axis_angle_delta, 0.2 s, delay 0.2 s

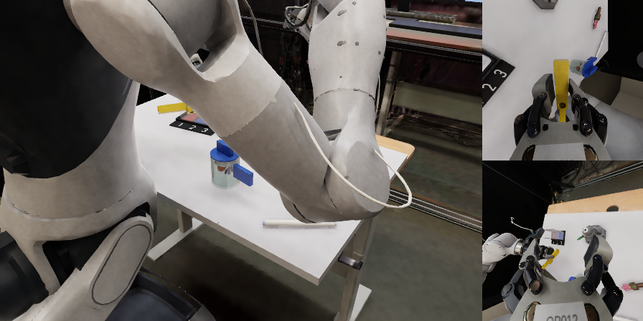R 495 -131 284, 60 62 -50, 22 -73 -64, 89. L 387 51 132, -5 -65 -76, -41 -68 60, 25. Camera -253 -539 490, 67 52 -53, 61 -79 0

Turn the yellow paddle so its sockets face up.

right position: -1.4 3.8 -0.7; rotation: 0.90 0.39 0.19 17.6; gripper: 7.0
left position: 3.6 -1.9 3.5; rotation: -0.89 0.42 0.19 17.8; gripper: 0.0
